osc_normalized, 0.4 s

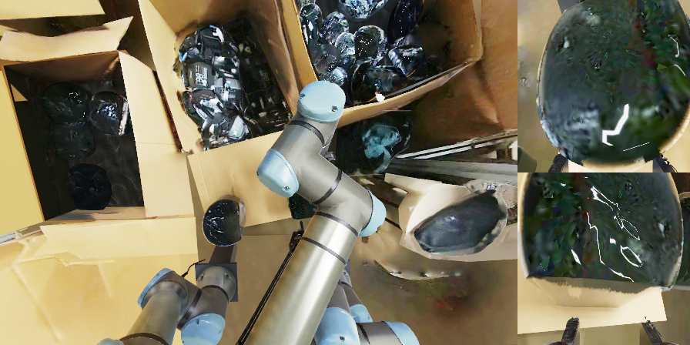R 278 -110 477, 30 -9 -95, 10 -99 13, 45. L 446 -94 473, -50 -11 -86, -10 99 -7, 61. Camera 530 49 1089, -13 -1 -99, -3 -100 1

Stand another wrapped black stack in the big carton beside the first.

[0.048, 0.005, -0.024, 0.000, 0.000, 0.000, -0.03, -0.042, -0.003, -0.023, 0.000, 0.000, 0.000, -0.38]
